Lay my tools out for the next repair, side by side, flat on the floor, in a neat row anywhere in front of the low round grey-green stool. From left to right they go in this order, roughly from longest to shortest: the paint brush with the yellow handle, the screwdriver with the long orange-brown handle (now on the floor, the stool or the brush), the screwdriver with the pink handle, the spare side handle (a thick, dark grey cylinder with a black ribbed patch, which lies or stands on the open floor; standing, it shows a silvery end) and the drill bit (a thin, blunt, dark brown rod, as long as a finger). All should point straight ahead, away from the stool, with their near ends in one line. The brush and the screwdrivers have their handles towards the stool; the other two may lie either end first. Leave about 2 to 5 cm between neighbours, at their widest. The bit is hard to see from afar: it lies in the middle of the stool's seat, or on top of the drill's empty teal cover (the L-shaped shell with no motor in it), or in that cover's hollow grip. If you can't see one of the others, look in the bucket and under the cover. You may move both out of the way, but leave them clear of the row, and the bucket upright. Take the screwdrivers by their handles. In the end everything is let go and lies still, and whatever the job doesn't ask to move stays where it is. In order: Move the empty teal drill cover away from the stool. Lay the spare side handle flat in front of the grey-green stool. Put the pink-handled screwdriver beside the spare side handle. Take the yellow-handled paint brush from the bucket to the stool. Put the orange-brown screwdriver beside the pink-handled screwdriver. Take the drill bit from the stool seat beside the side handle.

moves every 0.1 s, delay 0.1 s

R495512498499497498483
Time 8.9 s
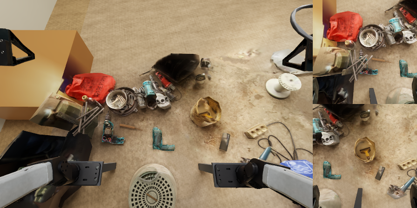C569 R592568301501591542600499500098 L417564311499588547600501499098

R490525496498494496483
R481544493497489493492
R476550493499486490500
R475555494500483488500
R476556498501483487500
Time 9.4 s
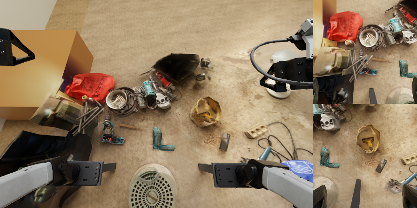C569 R584586296500595532599496512082 L417564311499588547600501499098

R477558500502482487500
R476559500502482487500
R476559500503482487500
R476558501503482488500
R476559502502482489500
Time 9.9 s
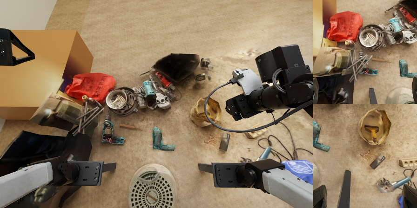C569 R574614290506597524591485539082 L417564311499588547600501499098

R475561502501482490500
R473564501500482491500
R472565500500482492500
R471565500500482493500
R470565500500481494500
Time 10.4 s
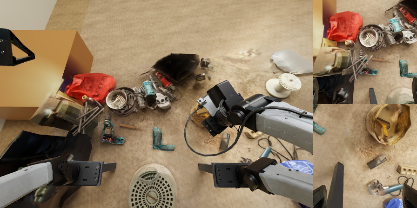C569 R564642284512598517575480563082 L417564311499588547600501499098

R469565500500481495500
R468565499500481496500
R467566498500480496500
R467567497499480497500
R464566499499480498500
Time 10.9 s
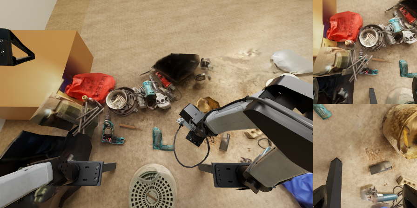C569 R555674277520598509551482584082 L417564311499588547600501499098

R461566501498480499500
R462567497497479499500
R465569490494479499500
R470569484492479498500
R473570480490479497500
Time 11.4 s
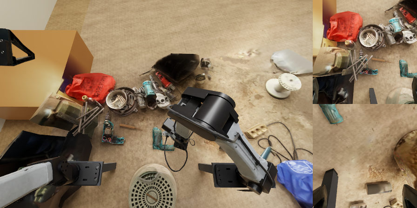C569 R541703276521597510527484595082 L417564311499588547600501499098

R475570478488479497500
R478569475487479496500
R487564475488482495500
R497559474488485493500
R510546477489490492500
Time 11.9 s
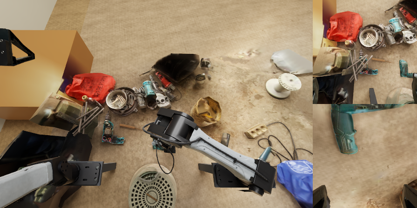C569 R528729273517598509506490599082 L417564311499588547600501499098

R517535480490494492500
R519518483492496492500
R518508484493497493500
R517503485493498493500
R516502486493498493500
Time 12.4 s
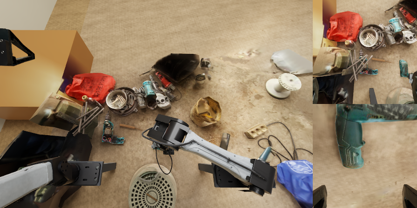C569 R528740271518598506501494600082 L417564311499588547600501499098

R516502486494498493500
R516502486494498493500
R516502487494499494500
R513502489495499495500
R508500493497499497500
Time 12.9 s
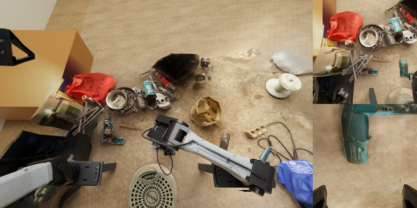C569 R530740269522598503499498600082 L417564311499588547600501499098

R503500498
R499499500
hold
hold
R498500501
R498500501
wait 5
R501507499
R504513497500501499500
